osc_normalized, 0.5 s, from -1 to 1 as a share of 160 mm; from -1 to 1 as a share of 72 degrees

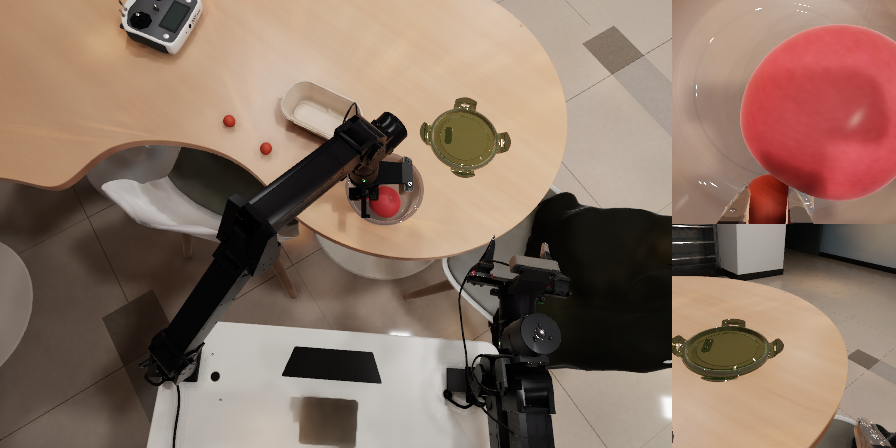R 246 -323 153, 99 -11 -11, -11 -99 3, 88. L 386 -40 38, 3 -10 -99, -100 -5 -3, 18. Camera 23 9 915, 30 1 -95, 7 -100 2

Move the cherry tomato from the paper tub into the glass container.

[0.000, 0.000, 0.000, 0.000, 0.000, 0.000, -1.00, -0.002, -0.001, -0.010, 0.002, -0.002, -0.001, 0.25]
